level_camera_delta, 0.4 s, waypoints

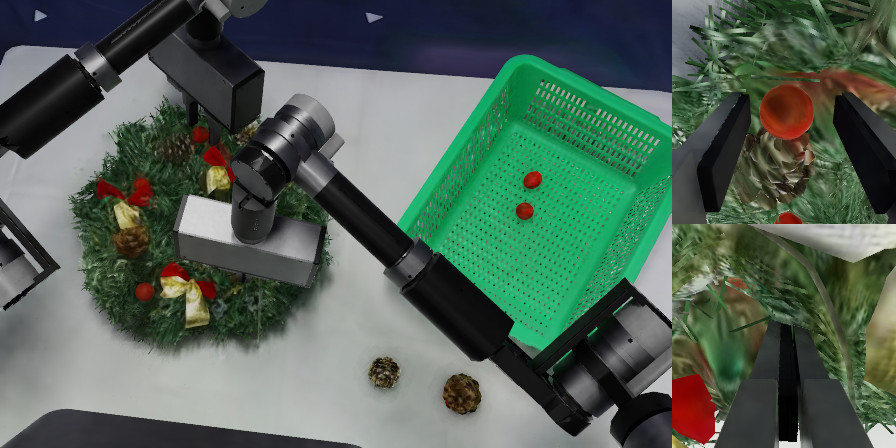R -111 914 306, -14 99 1, 97 14 -19, 0. L -171 897 504, -14 98 -15, 72 0 -70, 34. Camera 974, 0 92 38, 100 0 0

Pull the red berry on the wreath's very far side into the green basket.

R500505500500500500500 L498503501500498500500
